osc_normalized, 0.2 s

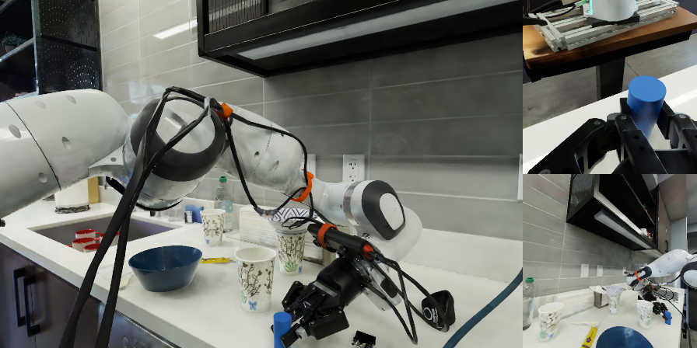R 469 -143 32, -86 30 -42, 33 95 0, 29. Camera 103 -432 337, 73 67 -9, 67 -74 -1

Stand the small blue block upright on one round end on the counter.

[0.000, 0.000, -0.006, 0.000, 0.000, 0.000, -0.29]
